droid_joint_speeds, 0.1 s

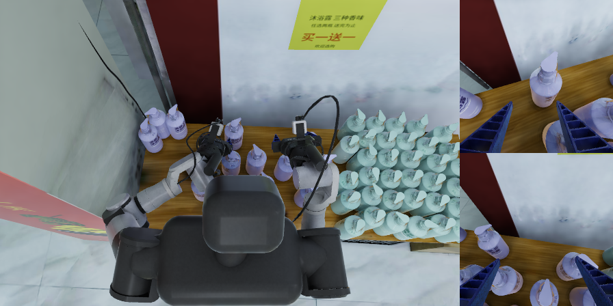R joints -11 -8 -7 -137 -15 88 -92, 438 -224 354, 79 12 -60, 15 -99 -1, 103. L joints -34 29 -47 -105 2 61 41, 477 28 241, 74 -27 -62, -34 -94 0, 62. Camera -40 3 1474, 34 -1 -94, -1 -100 0

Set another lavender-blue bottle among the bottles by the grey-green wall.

[0.00, 0.00, 0.00, 0.00, 0.00, 0.00, 0.00, 0.00, -0.07, 0.02, -0.03, 0.03, 0.21, -0.12, 0.13, 0.39]
